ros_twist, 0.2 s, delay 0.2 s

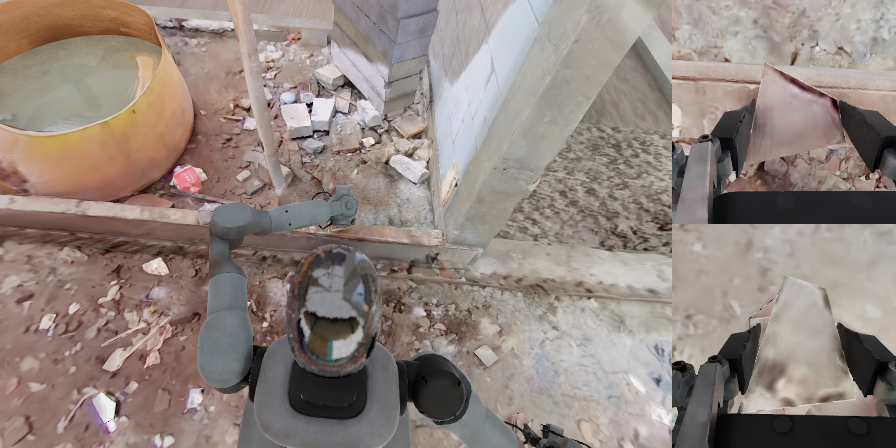R -28 -746 117, 48 -16 -87, -32 -95 0, 57. L 618 16 366, 37 2 -93, 5 -100 0, 62. Camera -102 -3 1540, 52 3 -85, 9 -100 2

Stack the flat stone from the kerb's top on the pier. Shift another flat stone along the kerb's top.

right_twist: {linear: {x: 0.003, y: 0.000, z: -0.008}, angular: {x: 0.01, y: -0.01, z: 0.00}}
right_gripper: {position: 0.080}
left_twist: {linear: {x: 0.004, y: 0.001, z: -0.006}, angular: {x: 0.01, y: 0.00, z: 0.02}}
left_gripper: {position: 0.088}
